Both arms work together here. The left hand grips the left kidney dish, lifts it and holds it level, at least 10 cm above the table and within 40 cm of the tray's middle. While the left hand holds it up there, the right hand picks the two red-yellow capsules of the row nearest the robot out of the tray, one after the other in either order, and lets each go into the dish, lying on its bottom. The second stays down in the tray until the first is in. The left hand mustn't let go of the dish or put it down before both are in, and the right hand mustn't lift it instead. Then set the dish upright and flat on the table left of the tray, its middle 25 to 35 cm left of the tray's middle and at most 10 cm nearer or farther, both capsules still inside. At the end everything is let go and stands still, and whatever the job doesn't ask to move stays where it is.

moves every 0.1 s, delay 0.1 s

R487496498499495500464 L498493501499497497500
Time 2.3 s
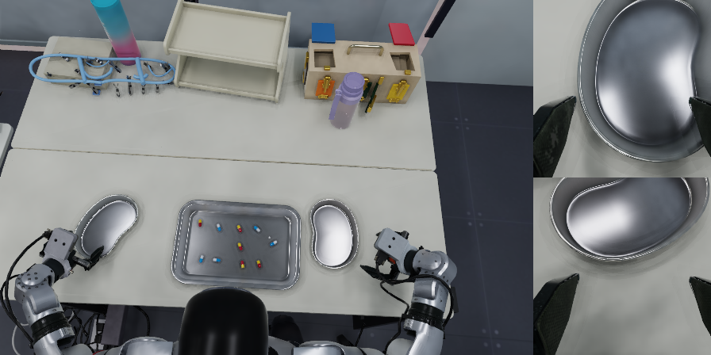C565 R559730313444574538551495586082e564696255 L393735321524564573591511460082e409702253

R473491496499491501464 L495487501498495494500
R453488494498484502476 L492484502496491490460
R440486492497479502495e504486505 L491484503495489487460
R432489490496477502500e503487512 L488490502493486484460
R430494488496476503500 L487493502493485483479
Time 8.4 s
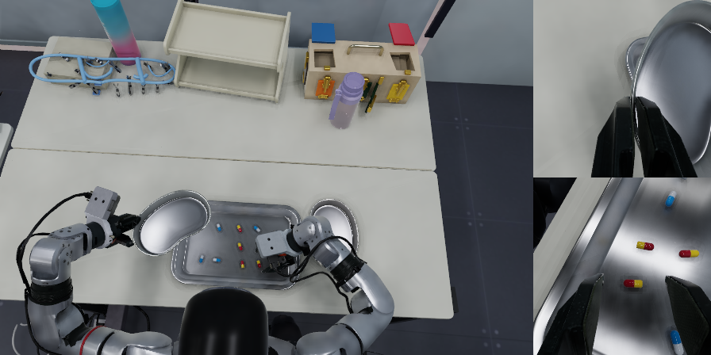C565 R495734307433571477469501595046e551702280 L431708326546572553588472462004e407688268

L500497502
L500497502
L500497502
L500497502
L500497502
L500497502
L500497502
R498508500501501500488 L500497502
R497516501501502500488 L500497502
R497521500501502500492 L500497502
R499521501 L500497502
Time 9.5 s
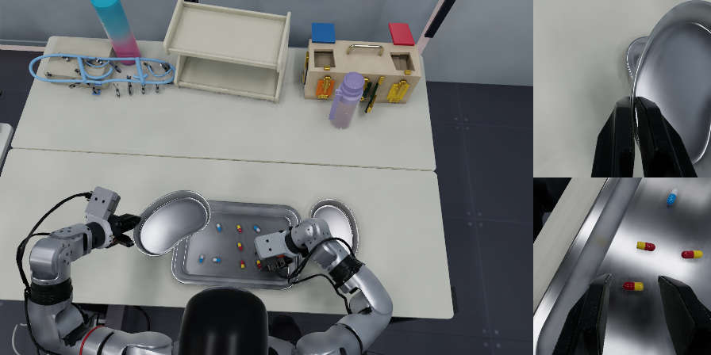C565 R494738307433571478470501595034e550703280 L431708326546572553588471462004e407688268

R500516501 L499497502
R501513500 L500497502
R501508500 L499497502
R501505499 L499498502
R500502499500501500465 L500498502
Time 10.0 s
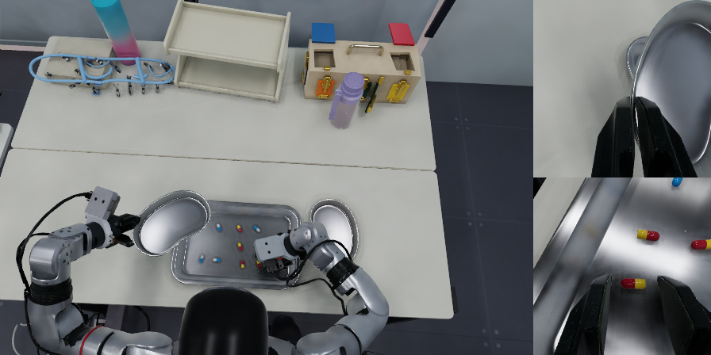C565 R494742307433571479470500595034e550705279 L431708326546572553588472462004e407688268

R501502499500501500465 L500497502
R501501499500501500479e503496501 L500497502
R502501499500500499484e502496501 L500497502
R501502499499500499484 L500497502
R500502498499500500484 L500497502
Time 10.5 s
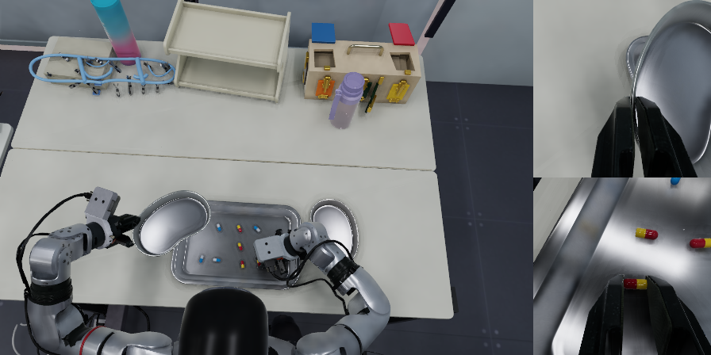C565 R494742307433572480470499596016e550704280 L431708325546572552588471462004e407688268

R498488501 L500497503
R496474503 L500497503
R485453505498501502490 L500497502
R476441507497502503490 L500498502
R468435506496502503490 L500497502
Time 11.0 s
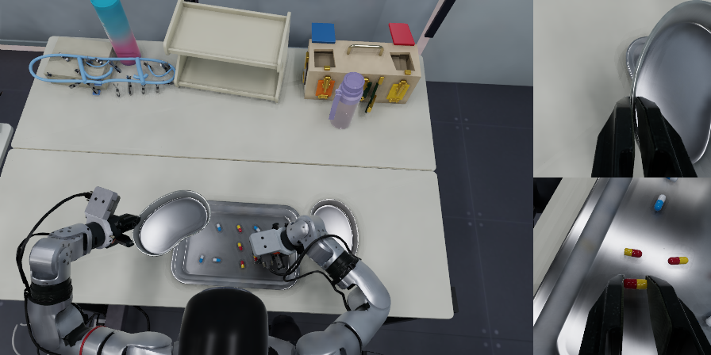C565 R489729310432571480470498596016e547699285 L431708326546572553588472462004e407688268

R465434505496501503490 L500497502
R460439506496502502490e468463532 L500498502
R456444509496502502490e461460529 L500498502
R446462513495503501490 L499498502
R438477516495503500490 L499498502
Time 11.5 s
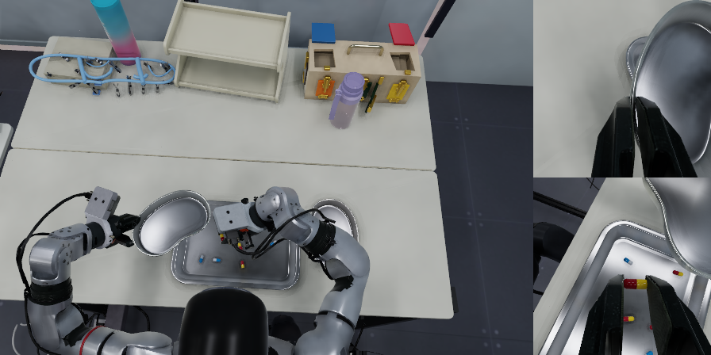C565 R469702313430568478468498595016e532685298 L431708326546572553588472462004e407688268

R438492520496504500490 L499497502
R444499524499505499490 L500497502
R457503523500505500490 L500497502
R467503520500504500490 L500497502
R485503515500504500490 L500497502
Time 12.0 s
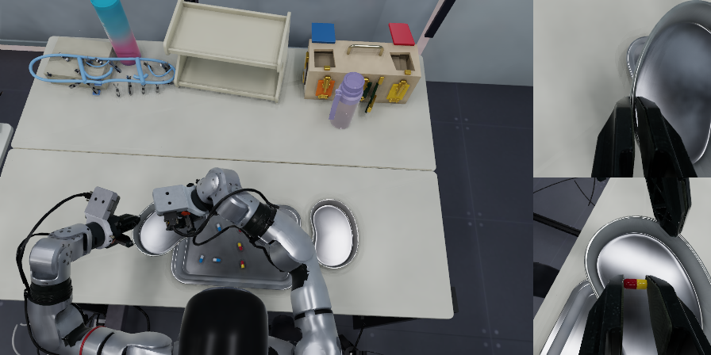C565 R444699320429567477470501595016e509677300 L430708325546572552588472462004e406688268

R495502509 L500497502
R503500507 L500497502
R502500504 L500497502
R502500503 L500497502
R501499503 L500497502
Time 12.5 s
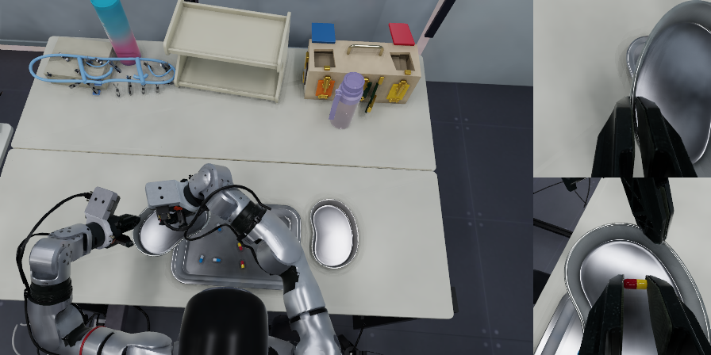C565 R443700321429567478471502596016e505676299 L430708325546572552588472462004e406688268

R501499503 L500497502
R501499503 L500497502
R501499502 L500497502
L500498502
R501499502
R501499502
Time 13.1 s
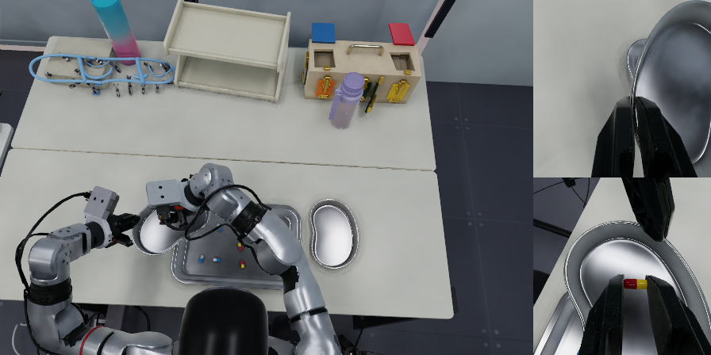C565 R443700321429567478472502596016e505676299 L430707326546571554588471462004e407688268

R501499502
R501499502
R501499502
R501499502
R501499502
R501499502
R501509503
R500518504
R500523504
R499524502
R500520502
R500516502
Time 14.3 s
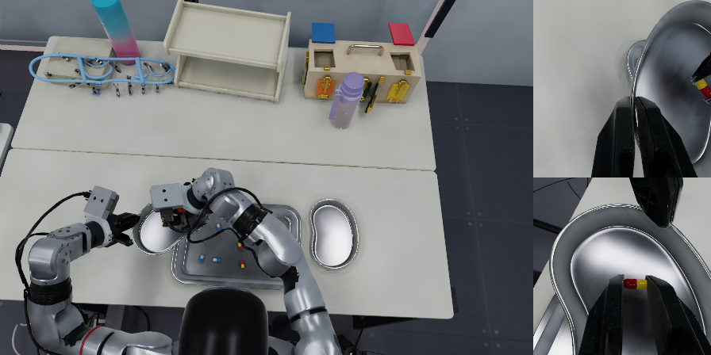C565 R443708322428566478472502596016e505680299 L430707326546571554588471462004e407688268

R500509502501499499514
R500505501501499499511
R500503501501500499509
hold
hold
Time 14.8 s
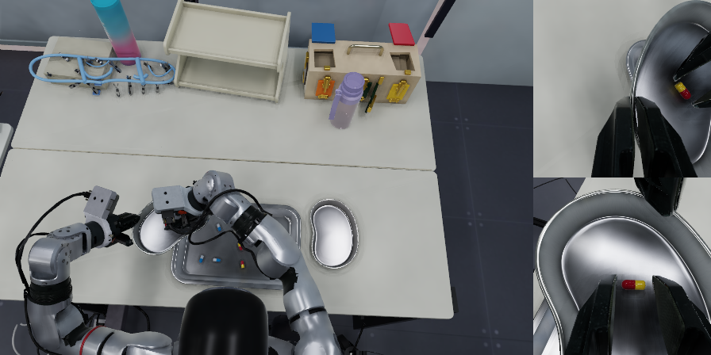C565 R443710323429567478472501596027e505681299 L430707326546571553588471462004e407688268

hold
R504489499
R507476498
R526471491500500499519
R541473482499500500519
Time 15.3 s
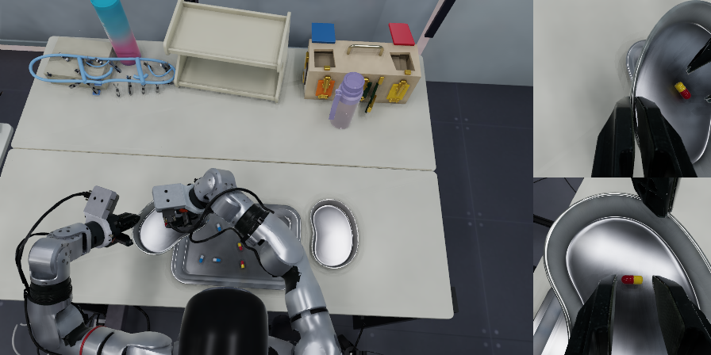C565 R446705323430568481473500596034e511681299 L430707326546571553588471462004e407688268

R557486475499501499511
R559496468500500498500
R556514470500500497500
R551527474502501497500
R539543481502502496500
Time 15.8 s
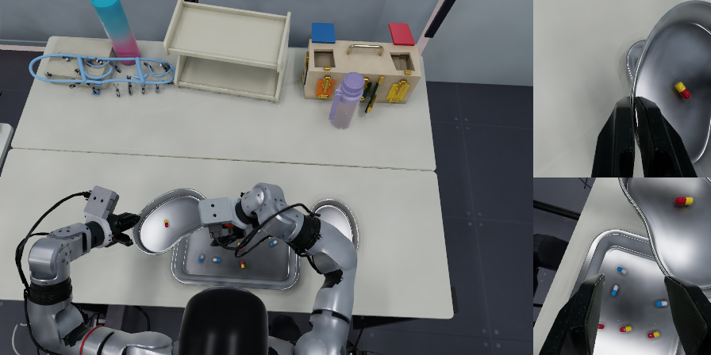C565 R471706314432572482477503597045e533685299 L430707326546571553588471462004e407688268

R532551487503504496500
R521551492504504495500
R518549495504505494500
R510538496504504495500
R507532497503503496500
